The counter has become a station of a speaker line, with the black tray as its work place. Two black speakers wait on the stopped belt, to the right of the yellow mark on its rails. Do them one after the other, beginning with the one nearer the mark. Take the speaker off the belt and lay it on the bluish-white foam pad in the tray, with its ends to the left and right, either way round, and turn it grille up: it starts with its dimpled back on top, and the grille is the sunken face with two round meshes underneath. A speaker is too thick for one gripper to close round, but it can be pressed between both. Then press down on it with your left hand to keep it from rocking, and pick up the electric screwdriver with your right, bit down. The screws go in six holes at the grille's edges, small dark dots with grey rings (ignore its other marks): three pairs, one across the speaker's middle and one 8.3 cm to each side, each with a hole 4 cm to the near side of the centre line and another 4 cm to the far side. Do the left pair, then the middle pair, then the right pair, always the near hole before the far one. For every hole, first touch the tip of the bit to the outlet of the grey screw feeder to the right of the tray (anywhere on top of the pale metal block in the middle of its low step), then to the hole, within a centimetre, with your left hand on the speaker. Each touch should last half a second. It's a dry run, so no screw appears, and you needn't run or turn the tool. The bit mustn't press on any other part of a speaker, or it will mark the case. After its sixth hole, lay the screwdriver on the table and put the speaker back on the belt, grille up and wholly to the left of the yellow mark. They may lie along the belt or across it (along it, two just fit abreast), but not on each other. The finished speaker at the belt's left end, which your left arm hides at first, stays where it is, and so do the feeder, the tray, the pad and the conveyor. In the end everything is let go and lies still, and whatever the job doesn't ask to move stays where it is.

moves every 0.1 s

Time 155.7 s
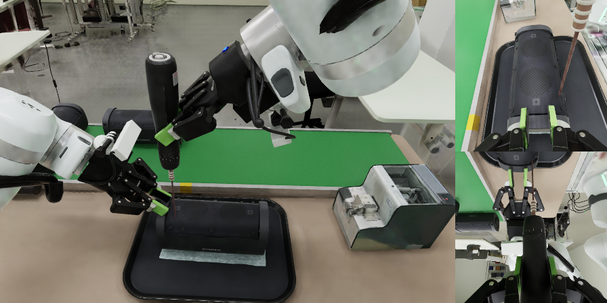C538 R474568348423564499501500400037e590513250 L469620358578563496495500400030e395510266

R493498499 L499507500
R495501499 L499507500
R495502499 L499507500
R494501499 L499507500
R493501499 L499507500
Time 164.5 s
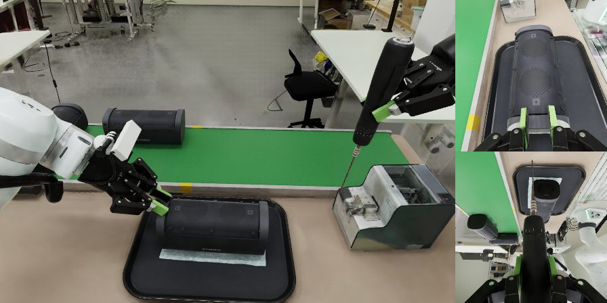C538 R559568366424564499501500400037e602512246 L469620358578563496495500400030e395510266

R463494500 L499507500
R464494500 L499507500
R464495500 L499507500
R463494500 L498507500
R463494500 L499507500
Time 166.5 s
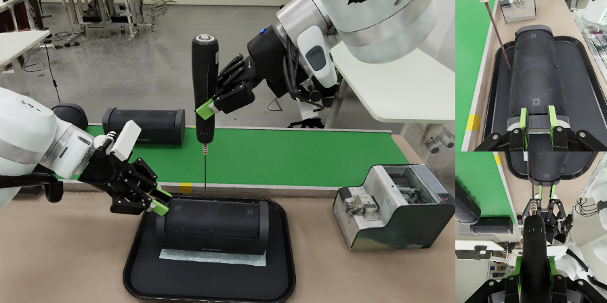C538 R486568366424564500501500400037e594511261 L469620358578563496495500400030e395510266

R477495501 L498507500
R483495501 L499507500
R483496500 L499507500
R479496499 L499507500
R483497500 L498507500
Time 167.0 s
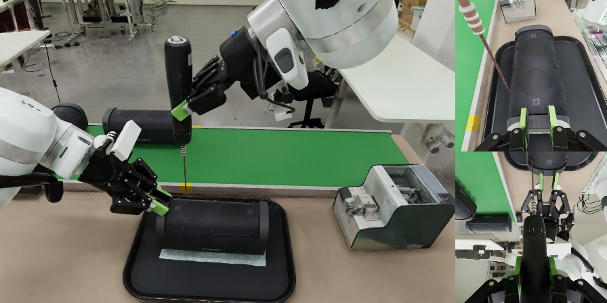C538 R478569366423564500501500400037e592511266 L469620358578563496495500400030e395510266

R490495501 L499507500
R492497500 L499507500
R492500500 L499507500
R492501500 L499507500
R493501500 L498507500
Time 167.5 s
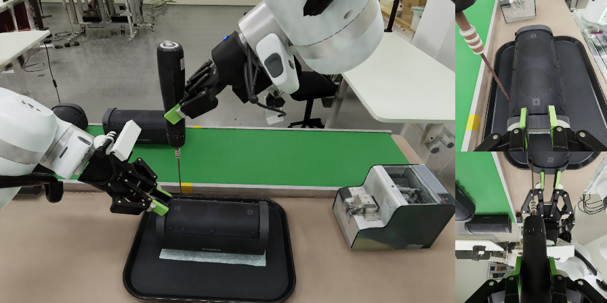C538 R475571366424565500500500400037e591511269 L469620358578563496495500400030e395510266

R493500499 L498507500
R494499499 L499507500
R496496499 L499507500
R497494500 L499507500
R497494499 L499507500
R498494499 L499507500
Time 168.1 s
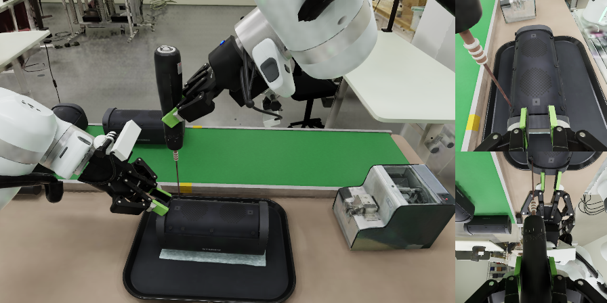C538 R474572366424565500500500400037e590511270 L469620358578563496495500400030e395510266

R498494499 L499507500
R498495499 L498507500
R499497499 L499507500
L499507500
L498507500
L498507500
L499507500
L499507500
L498507500
R500503501 L498507500
R500506501 L499507500
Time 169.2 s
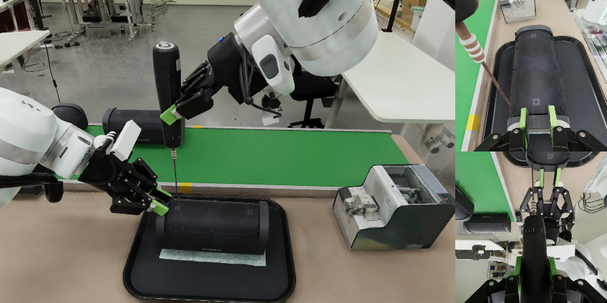C538 R473571366423564499500499400037e590511270 L469620358578563496495500400030e395510266

R500508501 L499507500
R499507501 L499507500
R500505501 L498507500
R500505501 L499507500
R501505501 L499507500
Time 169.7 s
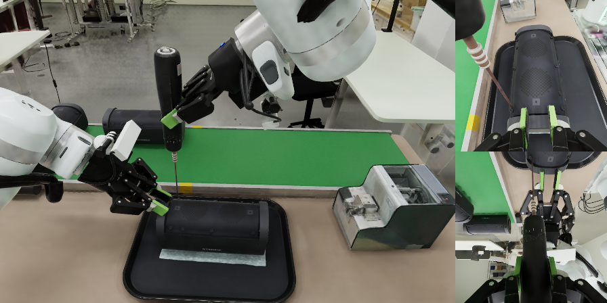C538 R473573366423564499500499400037e590511270 L469620358578563496495500400030e395510266

R502505500 L499507500
R502504500 L499507500
R502504500 L499507500
R501504500 L499507500
R501504500 L499507500
R501504500 L499507500
R501504500 L499507500
R501496501 L499507500
R500489501 L499507500
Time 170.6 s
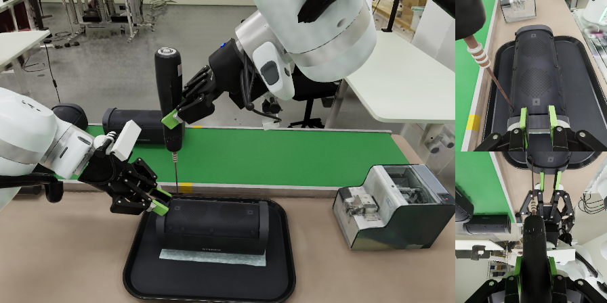C538 R474573366423564500500500400037e591511269 L469620358578563496495500400030e395510266

R511481500 L499507500
R521475499 L499507500
R534482499 L499507500
R535493499 L499507500
R533497499 L499507500
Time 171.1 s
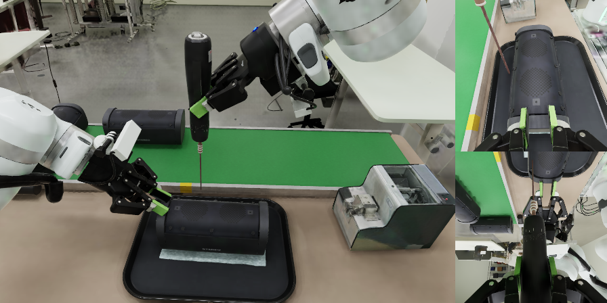C538 R487568367424565500500500400037e594511262 L469620358578563496495500400030e395510266

R533495499 L498507500
R534493498 L499507500
R533495498 L499507500
R533495499 L499507500
R533495499 L498507500
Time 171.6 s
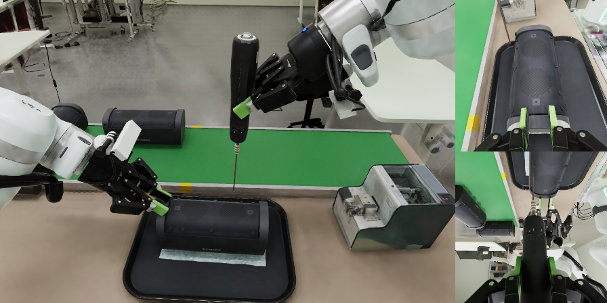C538 R505567366423564500500500400037e597511254 L469620358578563496495500400030e395510266

R534495499 L498507500
R534496498 L499507500
R534495498 L499507500
R534495499 L498507500
R534495499 L498507500
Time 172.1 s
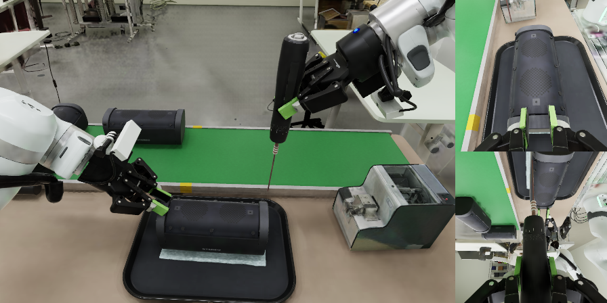C538 R522567366423564500500500400037e599512249 L469620358578563496495500400030e395510266

R534496499 L499507500
R534496498 L499507500
R534495498 L498507500
R534495499 L498507500
R534495499 L499507500
